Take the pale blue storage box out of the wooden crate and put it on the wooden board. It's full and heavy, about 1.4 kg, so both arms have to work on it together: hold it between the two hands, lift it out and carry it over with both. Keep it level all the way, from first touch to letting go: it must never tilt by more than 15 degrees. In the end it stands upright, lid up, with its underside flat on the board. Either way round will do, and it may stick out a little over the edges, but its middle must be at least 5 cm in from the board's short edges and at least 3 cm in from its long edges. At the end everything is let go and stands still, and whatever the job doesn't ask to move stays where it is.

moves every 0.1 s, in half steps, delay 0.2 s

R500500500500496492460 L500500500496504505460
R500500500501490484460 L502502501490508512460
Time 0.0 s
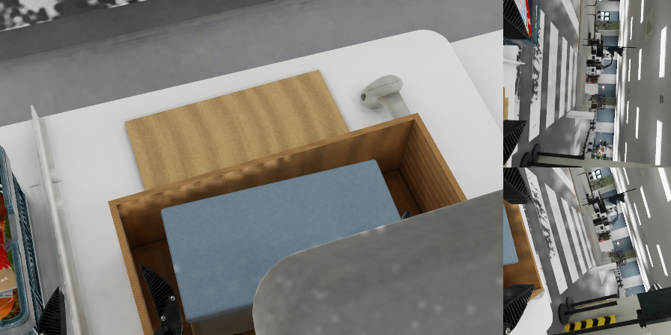C558 R554703369470509595593526527095e611667236 L454698343470502595595498530094e482673198

R503498505501486475460e574484537 L501502502486514519460e423494485
R504498507503482470460e586478547 L503502505485518523460e402492485
R495498509504478468460 L509502513485520523460
R501498511504480468460 L512504516483518522460
R504498516503480470470 L511506518483518522469e441496507
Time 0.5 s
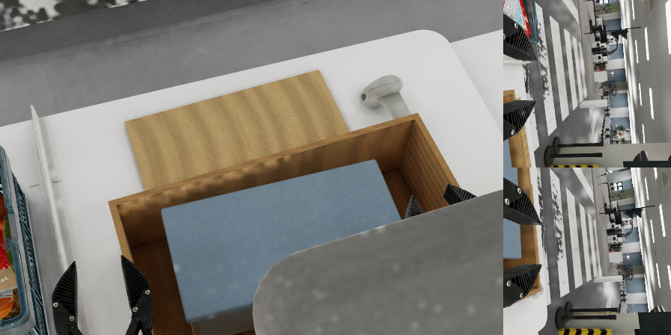C558 R554704370460516590592505539041e623664242 L455700344481511598597516517042e469672196

R505500518501480469483 L511504518485518523481e442496514
R506500521504482468493 L513508521485520523492
R506500523505482468500 L515512521485518523500
R504506522504480468500 L511516524485518523500
R505508525504480468500 L516518524483518522500
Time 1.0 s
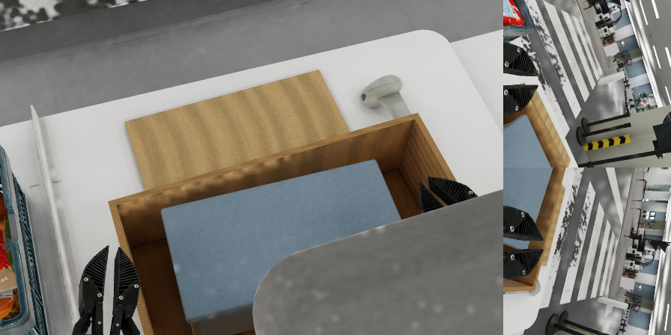C558 R555706374451528583581479555011e635659253 L457704348493524597593537498011e457671199

R505512526504482468500 L513518525482518524500
R505516526504482468500 L517518526485520523500
R501518523503480470500 L513522525485518523500
R504524522501480469500 L512526522483518522500
R506530521502480467500 L514526523483518522500
